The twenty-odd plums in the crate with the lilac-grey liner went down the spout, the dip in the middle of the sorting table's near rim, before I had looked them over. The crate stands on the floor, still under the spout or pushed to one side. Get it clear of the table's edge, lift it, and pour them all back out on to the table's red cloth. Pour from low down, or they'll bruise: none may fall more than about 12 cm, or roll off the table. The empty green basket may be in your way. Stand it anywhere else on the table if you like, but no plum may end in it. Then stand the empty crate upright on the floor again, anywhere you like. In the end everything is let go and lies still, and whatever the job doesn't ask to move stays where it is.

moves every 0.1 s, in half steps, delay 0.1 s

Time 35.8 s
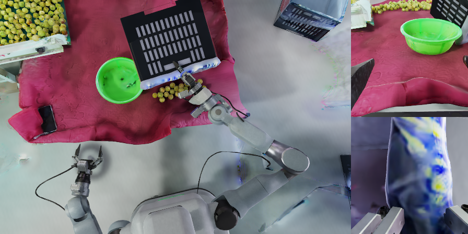C580 R501764356434477572505404474013e622763250 L400827275508527596600500492101e421839122

R496498575484504496490
R495496585483506494490
R503496563488506497490
R503498563488504497490
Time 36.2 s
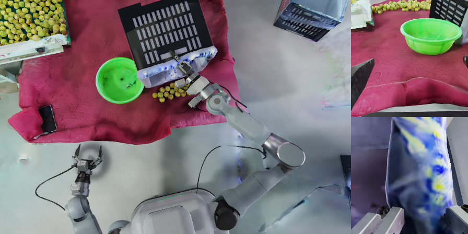C580 R498763368433486573502402483013e617760256 L400827275508527596600500492101e421839122

R500504576484504496490
R497502586483506496490
R505500563488506497490
R507500564488506497490
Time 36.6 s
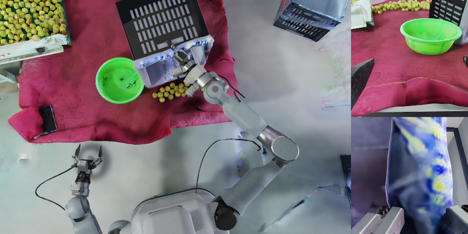C580 R494763379433495574499400492013e610756262 L400827275508527596600500492101e421839122

R502506577484506496490
R502508575486506497490
R505490571486506497490
R499486564486504497490
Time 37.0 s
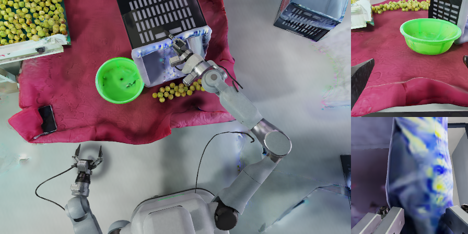C580 R492763391434503575497400501013e603754267 L400827275508527596600500492101e421839122

R495488554489502495490
R499496539493502496490
R500502533493504496490
R500504533492504498490
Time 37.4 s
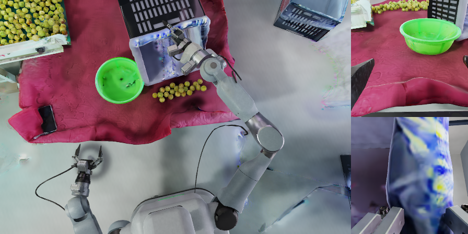C580 R490761400434509575495400507013e595752271 L400827275508527596600500492101e421839122

R499506529492502498490
R502510525492502498490
R503514523494502499490
R503518519494502499490
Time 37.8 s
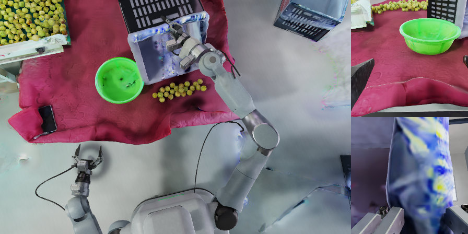C580 R489759404434511574495401510013e591751273 L400827275508527596600500492101e421839122

R503516519495502497490
R503516519493502496490
R503518519493504496490
R507518514494504499490
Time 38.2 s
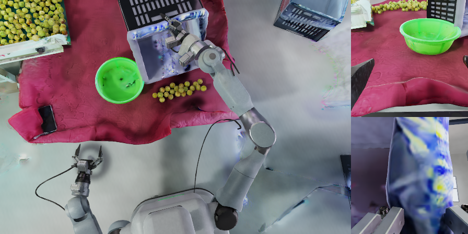C580 R488759406434513574494401512013e588750274 L400827275508527596600500492101e421839122

R508522510
R508524508
R508524508
R500500500500500500490
hold
R501504502
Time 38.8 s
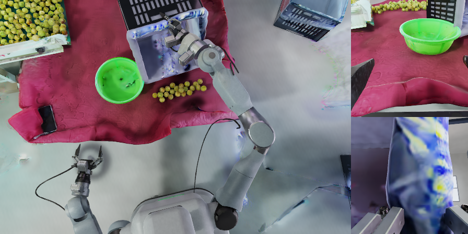C580 R488759407434513574494401512013e588750275 L400827275508527596600500492101e421839122

R503504503
R503504503
R503504503
R503504503
R503504503
R503502503
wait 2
R506494501
R510486500496500499490
R525464500492500498490
R537442501491500496490
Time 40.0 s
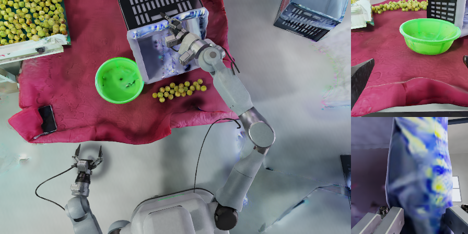C580 R489758407434515573494401515013e588749275 L400827275508527596600500492101e421839122

R554414499489500495490
R565390497488502497490
R588364495489504501490
R601342492493504504490
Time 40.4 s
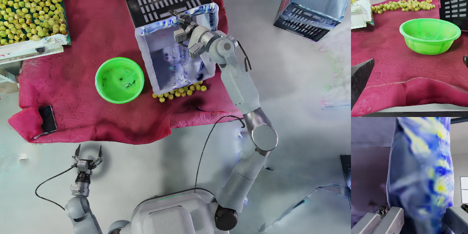C580 R500751405435531570486405529013e587743272 L400827275508527596600500492101e421839122

R615336485496506507490
R622350481497508505490
R628378472497510505490
R633392471501510506490
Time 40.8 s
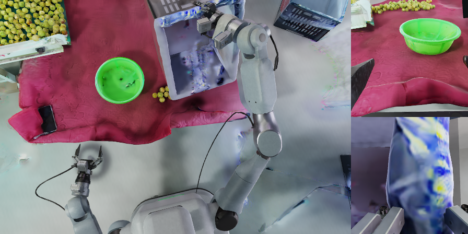C580 R522730401439539569485409539013e587736268 L400827275508527596600500492101e421839122

R635402463502510509490
R638412460504512509490
R639428456506512508490
R637438453507512506490
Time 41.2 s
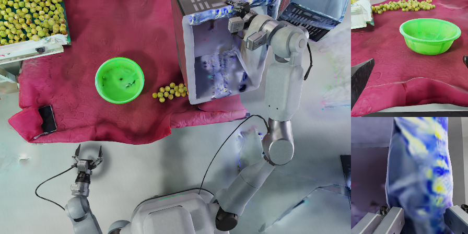C580 R551719394444541572490410542013e595733262 L400827275508527596600500492101e421839122

R636452451507512504490
R633458452507512504490
R631464452509512504490
R631470452509514504490
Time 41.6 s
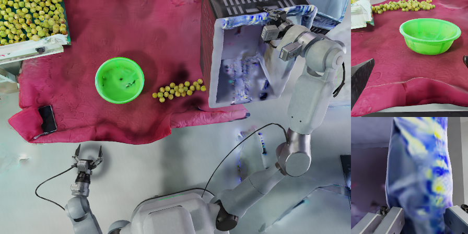C580 R580716386451540578494410543013e607735252 L400827275508527596600500492101e421839122

R633476454509514504490
R630480456509514504490
R630486458509514504490e541512452
R630490458509514504490e536512455
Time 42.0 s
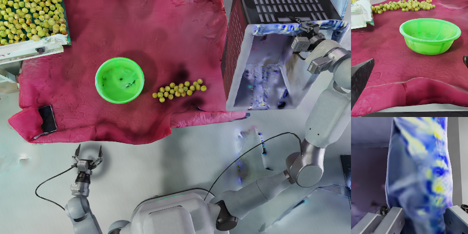C580 R609717377461539583499409542013e618739243 L400827275508527596600500492101e421839122

R633496461510516502490
R635502461509516504490
R629510462509516504490
R625516461509516504490
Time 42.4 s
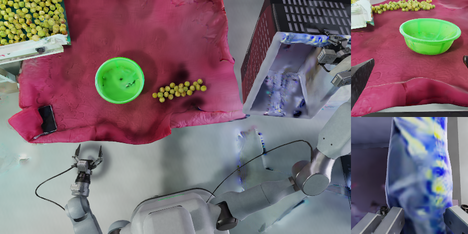C580 R637724369471538588503409541013e624744236 L400827275508527596600500492101e421839122

R621528460507514504490
R615534460507514504490
R607548458505514503490
R597558456505512503490
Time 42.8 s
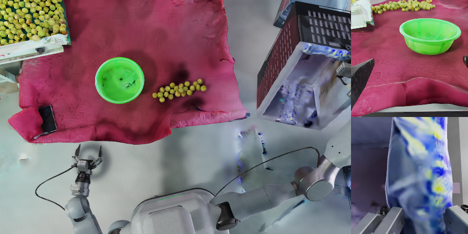C580 R664737361481539590509409541013e630752230 L400827275508527596600500492101e421839122

R575572455503508503490
R557578454503506503490
R532586454501502504490
R516590452501500504490
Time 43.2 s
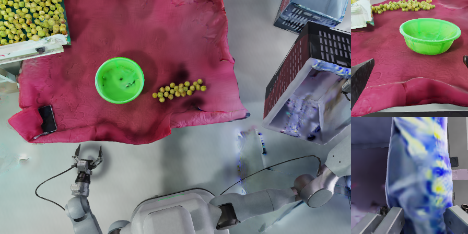C580 R682760349488543590513411544013e635767222 L400827275508527596600500492101e421839122

R498590450501500504490
R486586447501500504490
R470578445501500504490
R464576444501500504490
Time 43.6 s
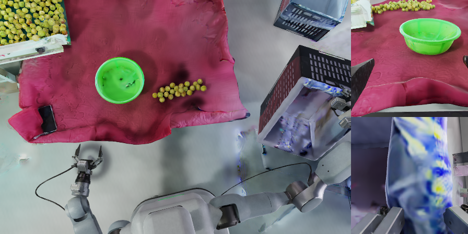C580 R684788336489550586517416551013e637791213 L400827275508527596600500492101e421839122

R458572436501502502490
R458572430501506502490
R455564415500514502490e463588398
R454552404500518500490e456572376
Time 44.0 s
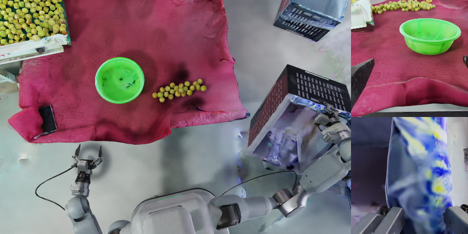C580 R677811321491554584523419554013e630815201 L400827275508527596600500492101e421839122

R454528388499526498490
R455512380498536500490
R453494392495542505490e450518378
R455486407490544508490e471478384
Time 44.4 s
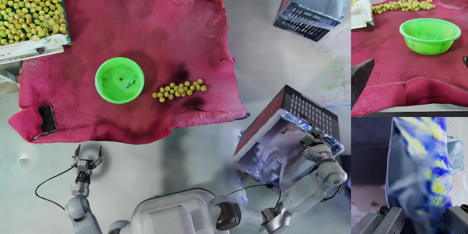C580 R670823296509560580540424552013e619828178 L400827275508527596600500492101e421839122

R466504430482538514490
R478528449481534520490
R484554471481528526490e517448465
R490570483481522528490e525436467
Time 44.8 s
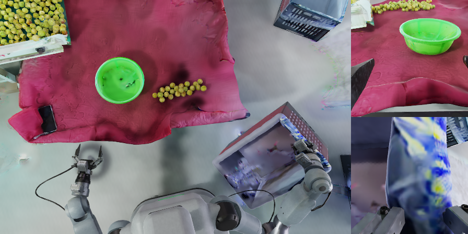C580 R664829282520572566564439547013e617823164 L400827275508527596600500492101e421839122

R500584490479512528490
R511586499481506526490
R518598511480502532490e542446529
R519612515478502540490e554434546
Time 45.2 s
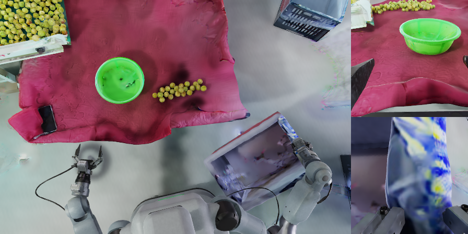C580 R664847280508584553578461549013e622814164 L400827275508527596600500492101e421839122

R538628512474502537490
R550636516474504537490
R552624525483504529490e542462607
R553614527489504520490e531462607
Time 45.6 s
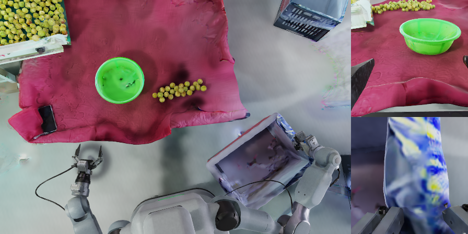C580 R670873285486591539583490554015e632804179 L400827275508527596600500492101e421839122

R548600516491504510490
R539586508494506507485
R518568509497504505484
R517558506497502503485
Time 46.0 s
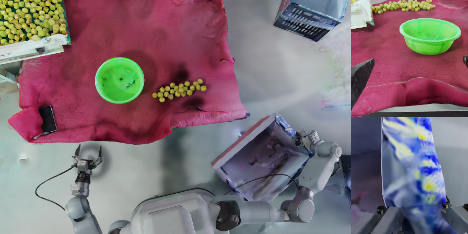C580 R677893288479592534585499553016e636801197 L400827275508527596600500492101e421839122

R508538508e499504539
R508522508e500500525
R506508508
R504500509
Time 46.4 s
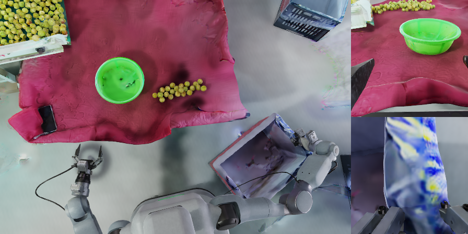C580 R679901288478592533585501553015e635802203 L400827275508527596600500492101e421839122

R504494509
R502494509
R502494509
R504494509
R502494509
R502494509
R502496507
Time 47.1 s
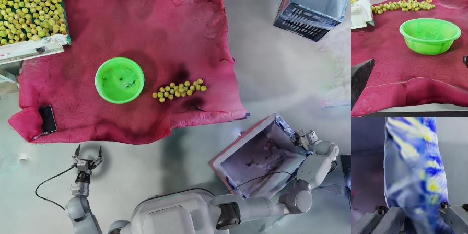C580 R679901289478592533585501553015e635803204 L400827275508527596600500492101e421839122

R501498504
hold
hold
hold
R500500500500500500532
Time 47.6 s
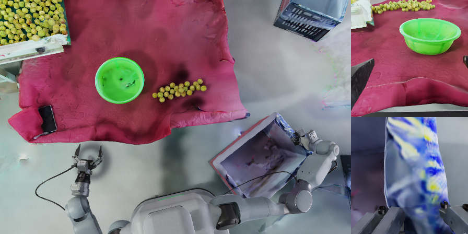C580 R679901289478592534585501553015e635803204 L400827275508527596600500492101e421839122

R500500500500500500532
R497502495498500500526
R496506491498500501509
R498506491
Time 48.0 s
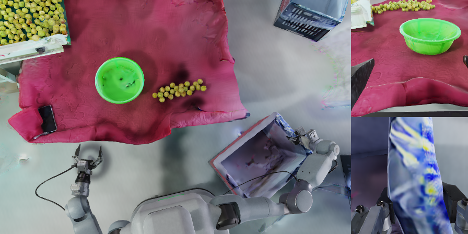C580 R679899291479591535585500553045e635802204 L400827275508527596600500492101e421839122

R499506494
R499504496
hold
R500486498
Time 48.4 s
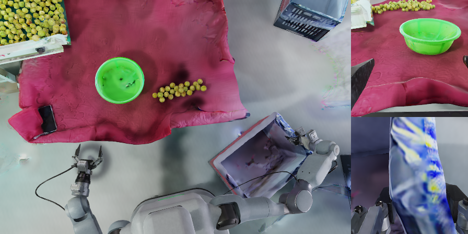C580 R679900290478591534585500553046e635802204 L400827275508527596600500492101e421839122

R500472498
R502434500
R502404500
R501392502
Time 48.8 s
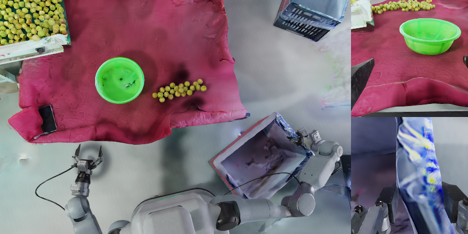C580 R680892288478591534585501552046e636798201 L400827275508527596600500492101e421839122

R501392502
R501420504e506464483
R501448506e506468491
R502478499
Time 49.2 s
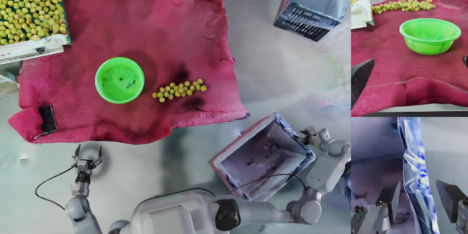C580 R680874288478591534585501552046e638792196 L400827275508527596600500492101e421839122

R500492502
R497496503
R497498503
R497498503
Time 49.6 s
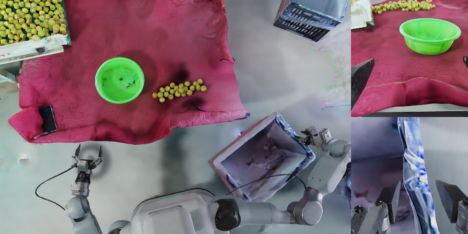C580 R680872288478591534585501553046e638790195 L400827275508527596600500492101e421839122

hold
hold
hold
hold
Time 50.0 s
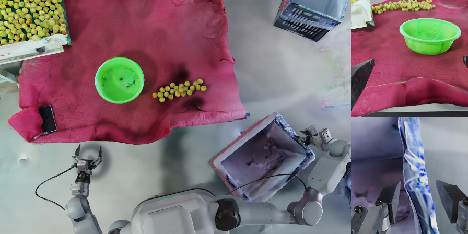C580 R680872288478591534585501553046e638790195 L400827275508527596600500492101e421839122

hold
hold
hold
hold
